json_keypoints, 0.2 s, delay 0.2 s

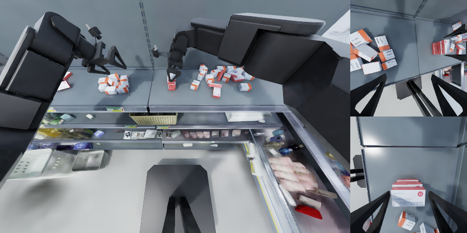R 671 43 77, 0 27 -96, 100 0 0, 84. L 606 280 150, 32 -38 -87, -13 -93 36, 99. Base. Camera 216 24 409, 51 0 -86, 0 -100 0
{"right": {"points": [670.5, 10.6, 192.6, 619.1, 43.4, 77.0, 722.9, 43.2, 77.4]}, "left": {"points": [567.8, 325.4, 254.4, 598.7, 224.9, 171.5, 613.6, 334.9, 128.9]}, "base": [0.0, 0.0, 0.000]}

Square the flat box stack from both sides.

{"right": {"points": [669.0, 6.8, 214.1, 622.6, 47.2, 99.8, 720.9, 33.5, 98.1]}, "left": {"points": [576.9, 301.9, 233.3, 611.2, 212.5, 144.9, 621.8, 308.3, 111.1]}, "base": [0.0, 0.0, 0.002]}
